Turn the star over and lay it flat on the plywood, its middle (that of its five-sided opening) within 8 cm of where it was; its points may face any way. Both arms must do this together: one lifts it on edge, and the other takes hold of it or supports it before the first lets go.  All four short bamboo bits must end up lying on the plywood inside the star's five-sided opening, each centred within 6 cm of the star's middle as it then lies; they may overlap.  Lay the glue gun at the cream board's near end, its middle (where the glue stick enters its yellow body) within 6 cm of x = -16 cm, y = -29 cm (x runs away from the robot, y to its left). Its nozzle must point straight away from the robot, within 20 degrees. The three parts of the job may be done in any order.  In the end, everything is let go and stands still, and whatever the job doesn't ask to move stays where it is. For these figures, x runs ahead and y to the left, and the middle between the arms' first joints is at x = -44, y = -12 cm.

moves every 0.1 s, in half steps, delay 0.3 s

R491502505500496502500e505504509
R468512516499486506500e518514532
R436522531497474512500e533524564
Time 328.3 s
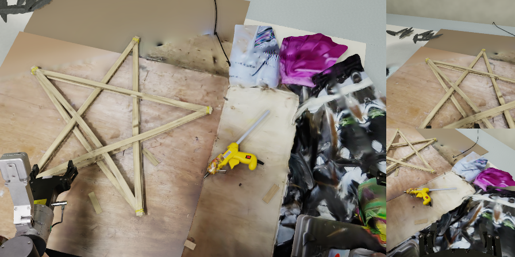C569 R595675299448557564577498564070e622652182 L424705304490556582599502511070e427695179

R408528542494462513500e545528598
R390532545493452511500e549522627
R384536541490448503500e545508644
R393538534489446493500e536488653
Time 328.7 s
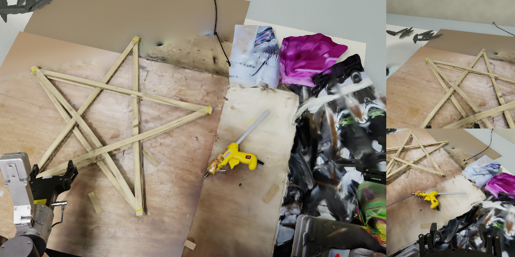C569 R584680304435554553565504576070e627654193 L424705304490556582599502511070e427695179

R416538526488448482500e527466650
R447538524489456475500e516446639
R479532524492464469500e506436616
R504526521492474469500e499434591
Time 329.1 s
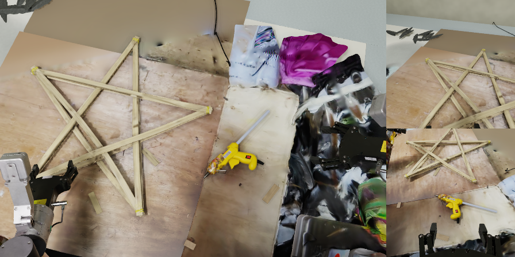C569 R564688311423560521534511593070e634653219 L424705304490556582599502511070e427695179

R516514520495484473500e496442564
R516506514498490482500e496462536
R509500507501496492500e498484514
R504500502
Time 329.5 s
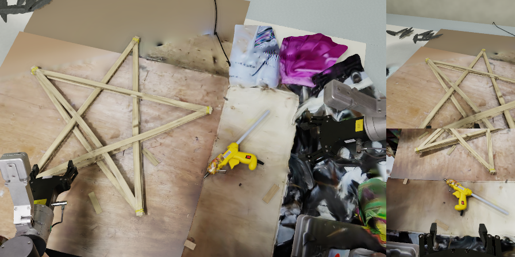C569 R562694314434575502517512598070e635643238 L424705304490556582599502511070e427695179

hold
hold
hold
hold
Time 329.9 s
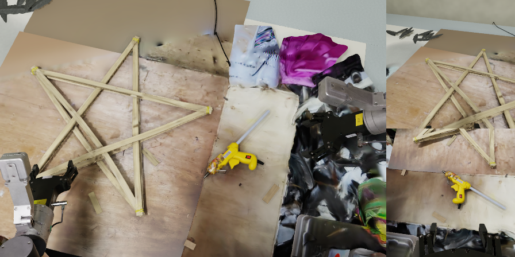C569 R564694315437578501516512598070e635639241 L424705304490556582599502511070e427695179

Re500498502
R500504500e500500502
R500510500498500502500e500504502
R500514500e498510500
R500514502500502504500e498514498
R498518502e498518498
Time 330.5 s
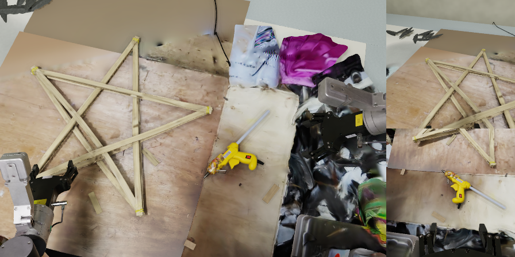C569 R564695315437578501516512598070e635640241 L424705304490556582599502511070e427695179

R496524500500500504500e498522500
R492526501499500506500e496524502
R486530500497500508500e493528505
R480532500497498506500e491530507
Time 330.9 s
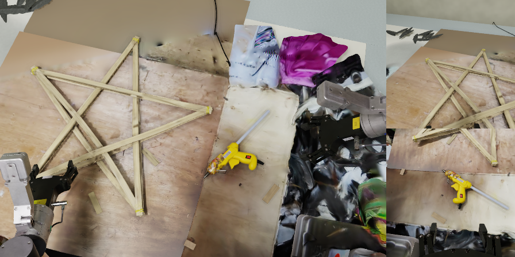C569 R563699315435576501516513598070e634643241 L424705304490556582599502511070e427695179

R472532499499496506500e489532511
R464532500501492508500e486532514
R456534497499490508500e484534520
R448534496499490506500e481532526
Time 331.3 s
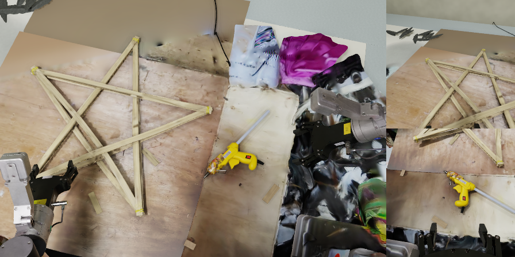C569 R559706314432573498514515598070e633649243 L424705304490556582599502511070e427695179

R440532495501486506500e478530530
R436530494501484506500e476528535
R432528494504482504500e473524541
R430526492504478502500e471520545
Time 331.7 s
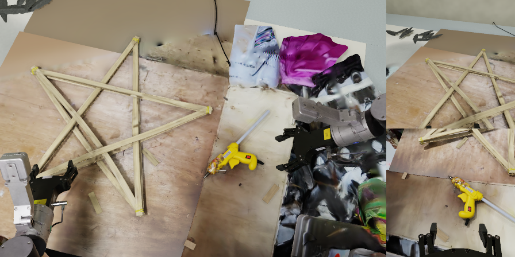C569 R550714312429570492505516599070e629655248 L424705304490556582599502511070e427695179

R430522492504476500500e466516548
R430518492506476499500e466508550
R435518490508474497500e466500552
R442518493511474493500e463494554
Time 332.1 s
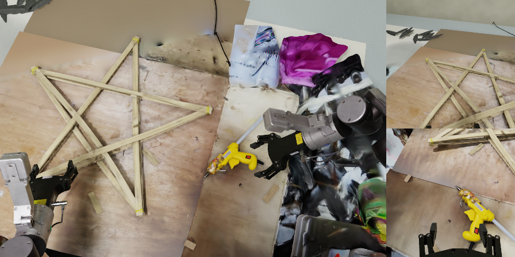C569 R536721310430570483490514598070e623659256 L424705304490556582599502511070e427695179

R450516496511474491500e463488554
R458514499513472489500e461480554
R467514504514474488500e464474552
R477512507514476486500e464470548
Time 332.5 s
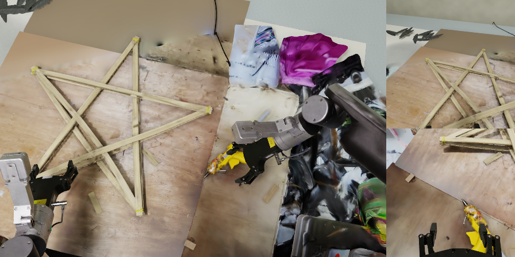C569 R525725307438574474472509596070e616658266 L424705304490556582599502511070e427695179

R488512513516476486500e467466542
R496510518516478484500e469462539
R503508523514480484500e470460535
R509504525514482484500e472460531
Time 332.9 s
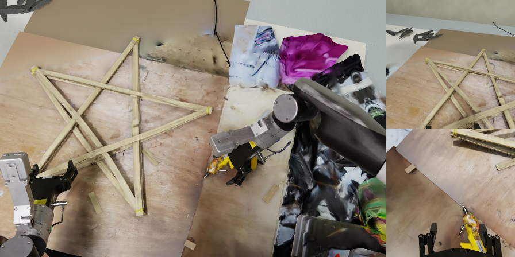C569 R520729308450582471455504589070e609653275 L424705304490556582599502511070e427695179

R517502528516484484500e477460525
R519500528514486486500e482462520
R519498526512490487500e482466516
R519498524512492487500e486470512
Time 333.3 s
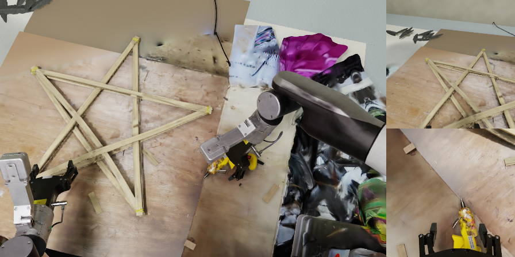C569 R522731312464590474444501583070e604646282 L424705304490556582599502511070e427695179

R518498522509492489500e489476511
R512498516505494493500e491482507
R507498511e496490504
R504498504e500496500
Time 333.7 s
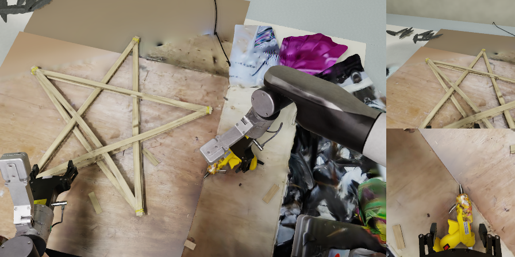C569 R525731316473594479439500579070e601640284 L424705304490556582599502511070e427695179

hold
hold
hold
hold
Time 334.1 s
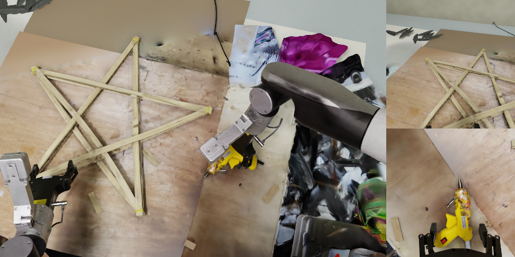C569 R526730318475595480438501578070e600639285 L424705304490556582599502511070e427695179

R500512500500498500500
R496524500502496500500
R494532497502496498500
R494532497500494498500
R494532499500494500500
R496524500
R500524498e487498507
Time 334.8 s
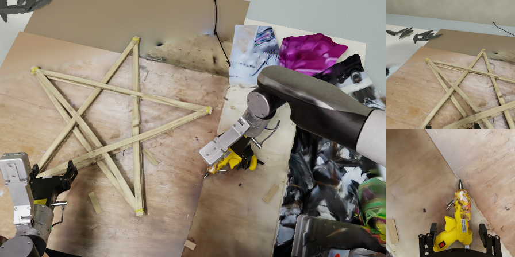C569 R525735318476595480435500576070e598640286 L424705304490556582599502511070e427695179

R500528500e485498506
R502530500
R500520500
R500520496
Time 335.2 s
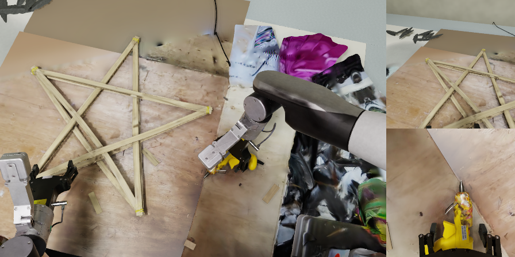C569 R525740318476595480434500575070e596641287 L424705304490556582599502511070e427695179

R500520500
R500516498498500500460
R500508498500500500460
R500502498500500500460
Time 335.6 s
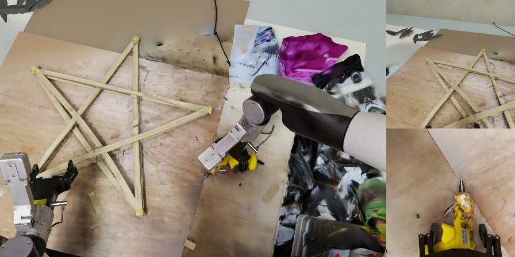C569 R525744318476595479434500575070e594642288 L424705304490556582599502511070e427695179

R500502498500500500460
R500502498500500500460
R500502498500500500460
R500486498
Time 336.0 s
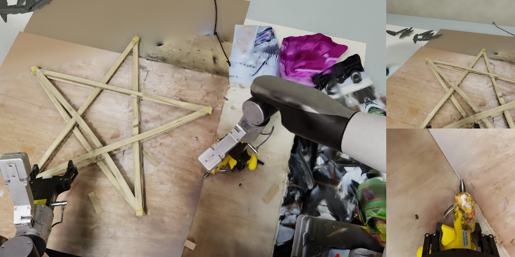C569 R525745318476595479434500575053e594643288 L424705304490556582599502511070e427695179

R500472498
R500428504500510500490
R497394506500522500490
R493374509504532502490
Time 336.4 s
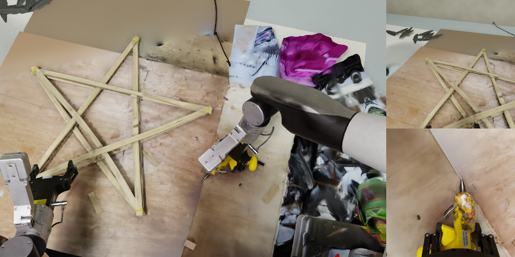C569 R525743317477595479434501575053e596641287 L424705304490556582599502511070e427695179

R495376507504536502490
R497422508502520502490
R497470508502504502490e506480497
R500494502
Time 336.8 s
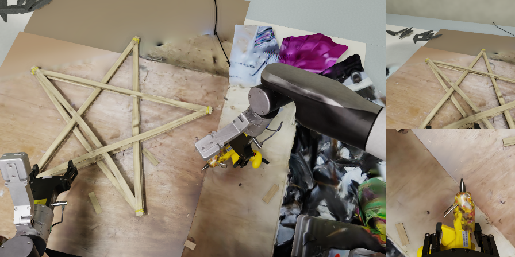C569 R525722317474595484452502588053e601634285 L424705304490556582599502511070e427695179

R500496504
R498496504
R498496502
R498496502
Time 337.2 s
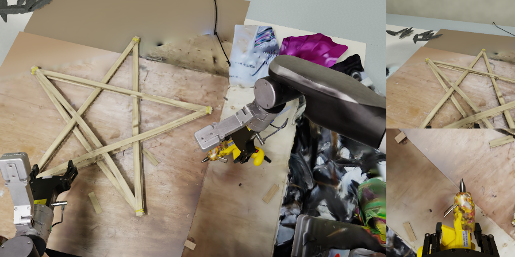C569 R525718318473595485453501588053e604631283 L424705304490556582599502511070e427695179

R498498502
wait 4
R496498500500502502490e502500498
R488498499501502506490e502500498
R476500495501502510490e502502498
R465500490498504514490e500504500
R455500487498506516490e500506500
R445498485498508520490e500506500
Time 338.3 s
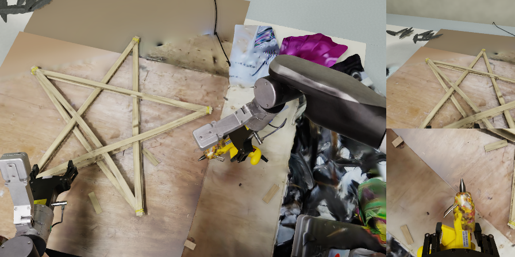C569 R522717318468594486455498589053e604631283 L424705304490556582599502511070e427695179

R435494484497512526490e500506500
R431490484497514528490e502508498
R431488484497518528490e502510498
R429482490494522530490e502510498
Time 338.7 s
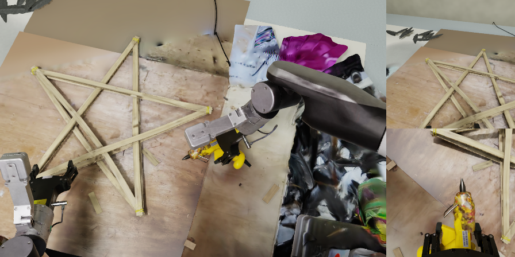C569 R510716316452587488462492592053e604632283 L424705304490556582599502511070e427695179

R432478494493524529490e500510500
R437478501493530529490e502510498
R443478503491534529490e502510498
R455484507489538525490e502510498
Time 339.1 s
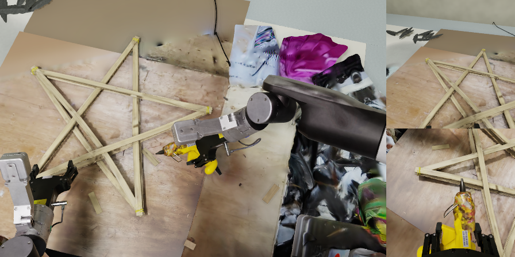C569 R495711315433574495480488597053e604634283 L424705304490556582599502511070e427695179

R468490514487540521490e502512498
R480496516484542518490e502512498
R494506519482546514490e502512498
R506516519481548508490e502512498
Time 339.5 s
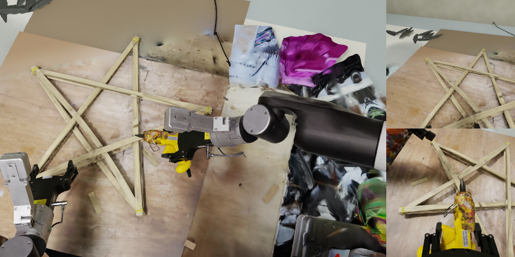C569 R484706318421560512510494599053e604636283 L424705304490556582599502511070e427695179

R520528514479548504490e502512498
R531538510478548499490e502512498
R544550501477548493490e502512498
R554558490475544489490e502510498
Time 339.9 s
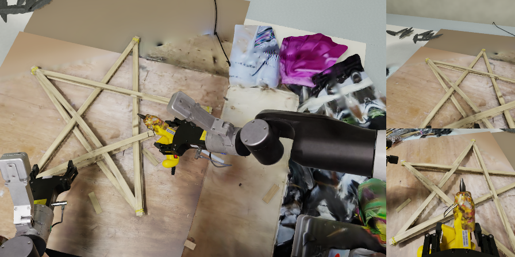C569 R485708324424557533545509589053e604638283 L424705304490556582599502511070e427695179

R561562479474542485490e502510498
R568562472474540483490e502510498
R569560460474536481490e502510496
R574560454475532477490e502510498
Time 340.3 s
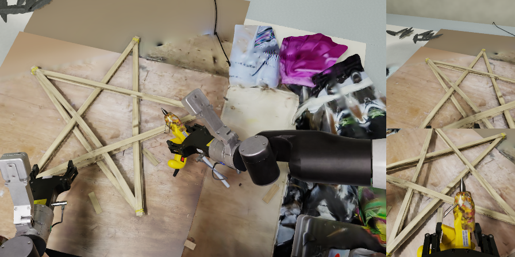C569 R496719324444569546574518565053e604640282 L424705304490556582599502511070e427695179

R573556446477528477490e502510498
R569546444479526477490e502508498
R565540441479522477490e500508498
R557532446480516480490e500506498
